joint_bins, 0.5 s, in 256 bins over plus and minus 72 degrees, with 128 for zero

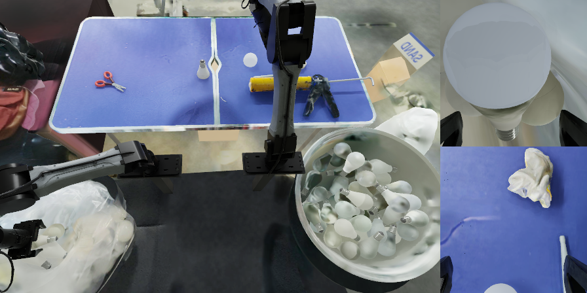R joints 6 128 113 -69 32 86, 465 -252 330, 15 -51 -85, -98 -15 -8, 86. L joints 117 158 109 -40 2 21, -208 635 50, 3 2 -100, 99 10 3, 73. Camera -256 1 938, 41 -4 -91, -4 -100 2

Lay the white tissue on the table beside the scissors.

116 134 124 143 128 120 224 128 85 92 134 129 115 191
